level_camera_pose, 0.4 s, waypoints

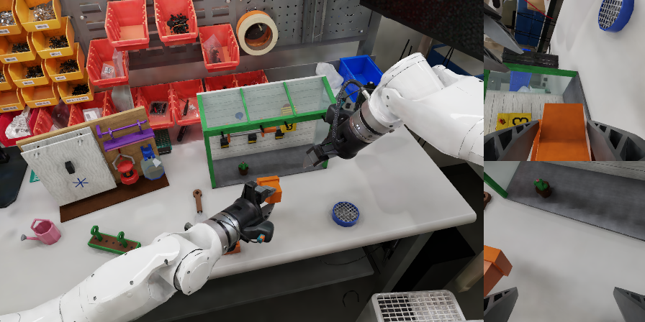R 167 601 553, -44 87 23, 79 26 55, 72. L 47 641 485, 61 34 71, -10 93 -36, 35. Camera 774, -3 73 69, 100 3 0
R542650388456587523579526555072 L512660371561534571490593464035

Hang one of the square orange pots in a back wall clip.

R542650389456587524579525555073 L522663375556521580478597490000
